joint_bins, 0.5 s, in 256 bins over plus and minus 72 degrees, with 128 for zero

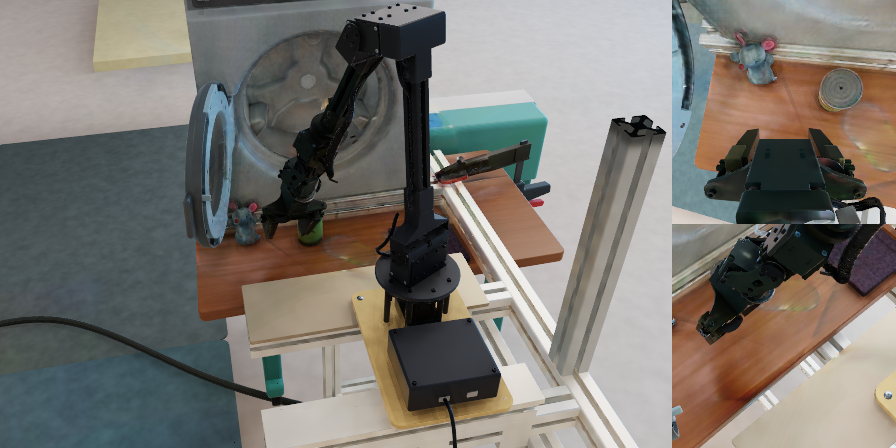R joints 30 7 55 1 3 20, 229 133 81, 35 22 -91, 17 -97 -16, 48. Camera -591 216 716, 78 -15 -61, -20 -98 -1

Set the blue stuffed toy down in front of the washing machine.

128 128 127 126 130 130 254
